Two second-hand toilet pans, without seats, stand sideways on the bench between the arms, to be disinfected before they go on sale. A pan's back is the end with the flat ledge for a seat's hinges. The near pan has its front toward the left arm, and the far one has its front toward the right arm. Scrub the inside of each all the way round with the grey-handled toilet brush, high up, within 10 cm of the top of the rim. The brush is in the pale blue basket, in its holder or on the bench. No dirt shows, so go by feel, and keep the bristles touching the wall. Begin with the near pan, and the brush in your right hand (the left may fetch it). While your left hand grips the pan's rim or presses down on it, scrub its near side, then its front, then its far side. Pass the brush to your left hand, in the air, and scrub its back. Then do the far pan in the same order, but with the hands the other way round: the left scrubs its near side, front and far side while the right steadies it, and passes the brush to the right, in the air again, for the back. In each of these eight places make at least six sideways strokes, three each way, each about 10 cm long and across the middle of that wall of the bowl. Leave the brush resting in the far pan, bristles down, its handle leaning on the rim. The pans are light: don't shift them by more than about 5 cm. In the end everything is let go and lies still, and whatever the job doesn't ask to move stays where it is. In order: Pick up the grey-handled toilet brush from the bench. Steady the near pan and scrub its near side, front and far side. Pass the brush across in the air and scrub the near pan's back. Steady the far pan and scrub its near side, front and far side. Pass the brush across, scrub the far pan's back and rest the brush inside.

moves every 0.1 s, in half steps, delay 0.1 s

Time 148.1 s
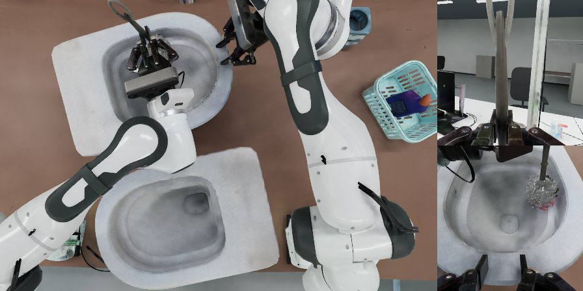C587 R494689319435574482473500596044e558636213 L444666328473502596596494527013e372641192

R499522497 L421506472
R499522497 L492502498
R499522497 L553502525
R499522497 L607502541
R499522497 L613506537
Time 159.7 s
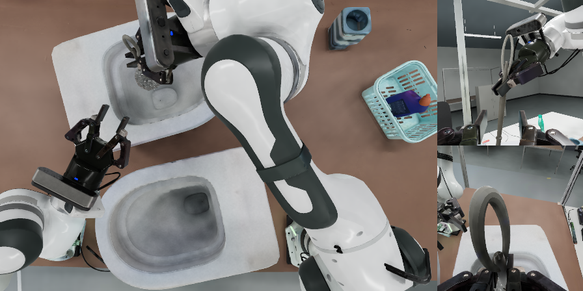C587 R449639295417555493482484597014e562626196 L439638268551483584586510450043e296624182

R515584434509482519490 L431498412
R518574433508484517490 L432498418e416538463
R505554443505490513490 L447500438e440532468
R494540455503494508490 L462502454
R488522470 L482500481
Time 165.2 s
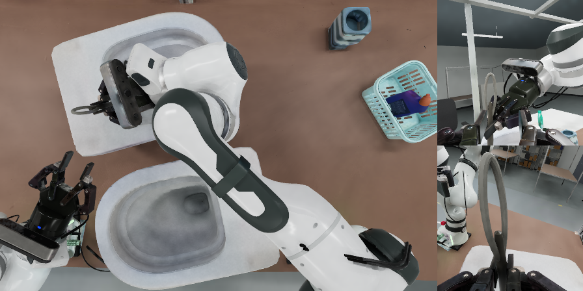C587 R424654275411543484472477593014e556627194 L424638249550484585587510451043e275633176

R464506549
R445508598
R454506604
R474494594
R482494586
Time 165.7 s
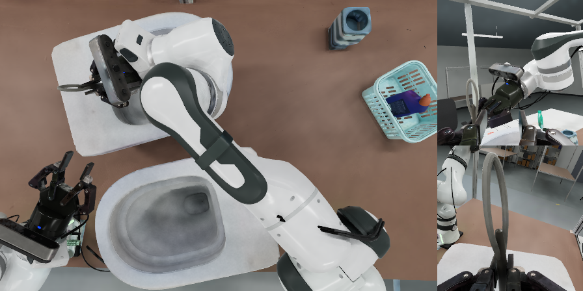C587 R417656291411544485473476593014e548635203 L424638249550484585587510451043e275633176

R491500549
R495498515
R499496493
R500498496
R502504501
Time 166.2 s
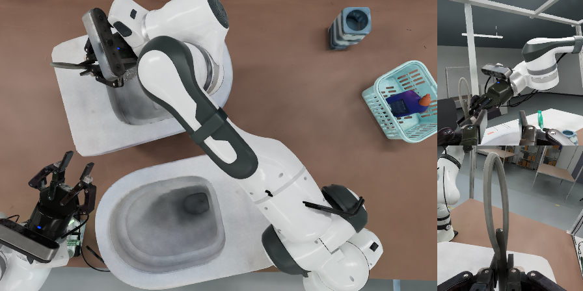C587 R415655299411544484472477593014e543643212 L424638249550484585587510451043e275633176

hold
hold
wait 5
R506508505496510500490
R510514511492520498490
R522526519486536496490
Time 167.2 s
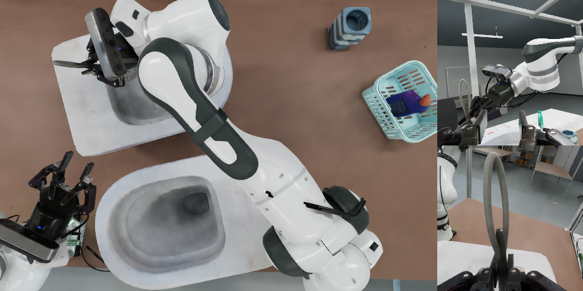C587 R416656300411544488476478595014e544641211 L424638249550484585587510451043e275633176

R528534524482546496490
R539546534478552494490
R543552536478552494490
R532558544479550493490
R522566543481548493490
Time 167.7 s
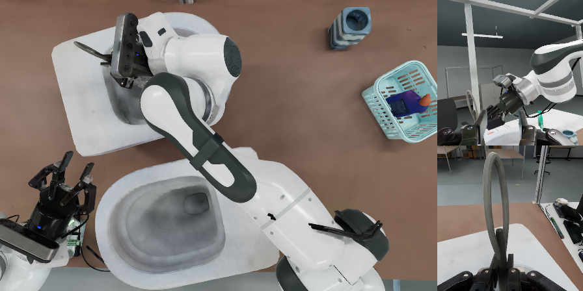C587 R424666309414548518518496598014e548634201 L424638249550484585587510451043e275633176

R503574546483544494490
R495578548485542495490
R493578548485540495490
R494574546485538495490
R501564531488528497490
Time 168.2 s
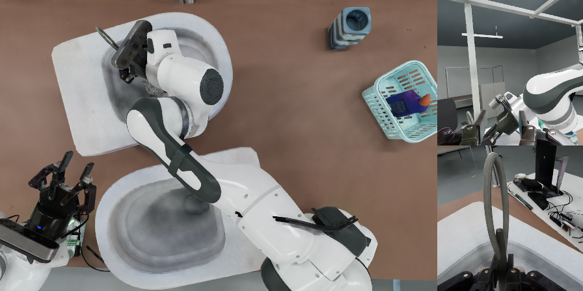C587 R425686320428556540554509584014e540638201 L424638249550484585587510451043e275633176

R503556521492520498490
R506540505496510500490
R506532496
R503522493
R504516495
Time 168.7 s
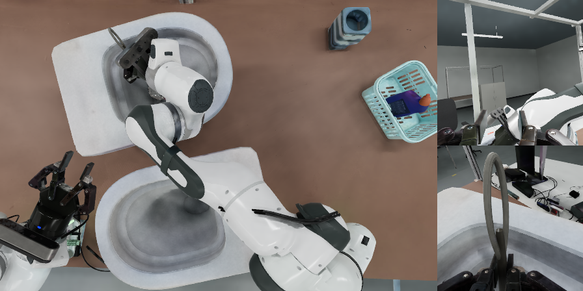C587 R426699322434560546564512576014e535642202 L424638249550484585587510451043e275633176

R503506499
hold
hold
hold
hold
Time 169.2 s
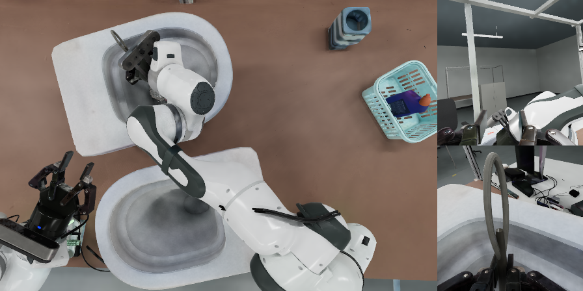C587 R427700322434560546564512576014e536642202 L424638249550484585587510451043e275633176

hold
R500500500500500500531
R500500500500500500531
R500500500500500500530
R500500500500502500521
R500500500500500500511
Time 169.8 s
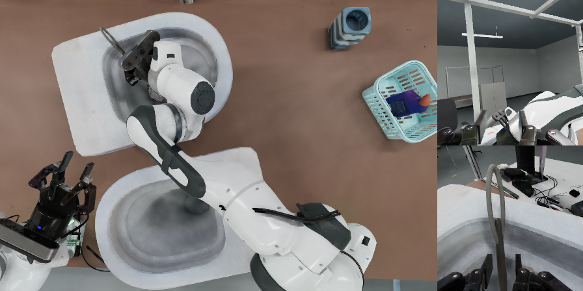C587 R427700322434560546564512576042e536642202 L424638249550484585587510451043e275633176

hold
hold
hold
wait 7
R507494494
R516486490
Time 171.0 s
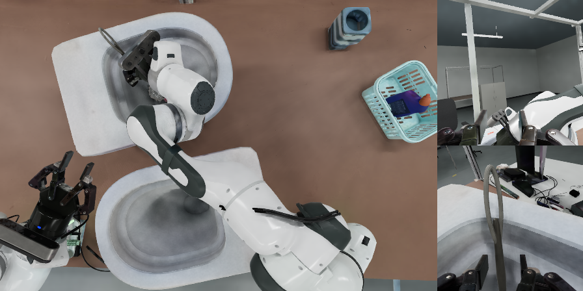C587 R427700322434560546564512576044e536641201 L424638249550484585587510451043e275633176

R530474479
R538466471
R544454468
R547446467
R548426467
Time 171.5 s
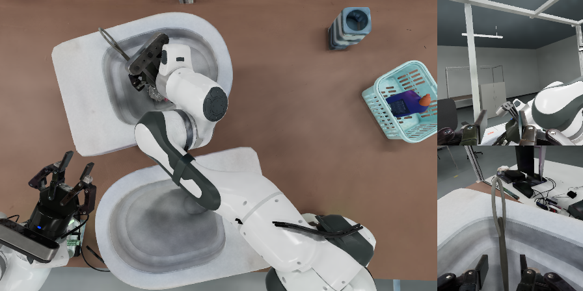C587 R435691317434559546564512576044e544634196 L424638249550484585587510451043e275633176

R549412466
R547402467
R544406468
R533430476
R524450482
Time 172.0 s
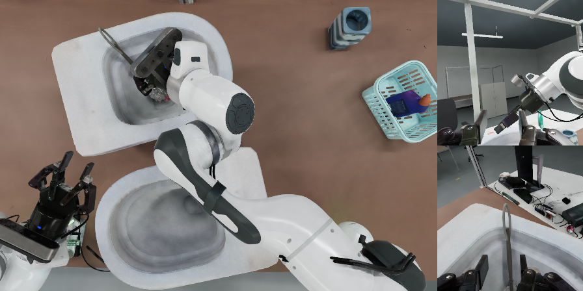C587 R447666308433559546563512576044e560624188 L424638249550484585587510451043e275633176

R510482493
R503496499
R500504500
hold
hold
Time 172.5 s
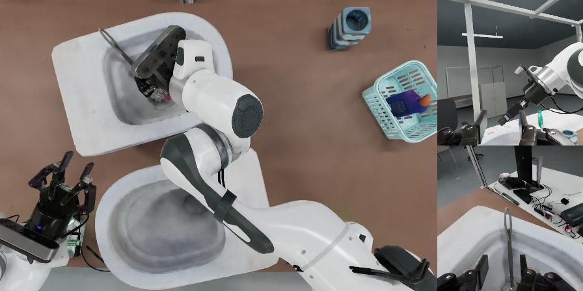C587 R448663307434560546564512576044e563623186 L424638249550484585587510451043e275633176

hold
hold
hold
hold
hold
hold
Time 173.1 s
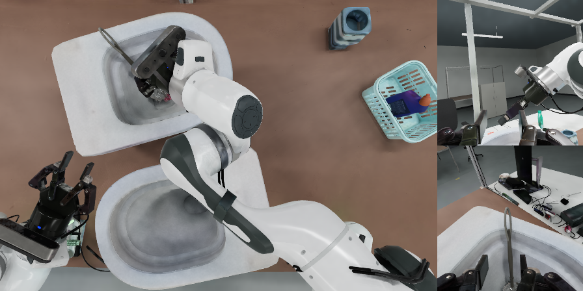C587 R448663307434559546564512576044e563623186 L424638249550484585587510451043e275633176

hold
hold
hold
hold
hold
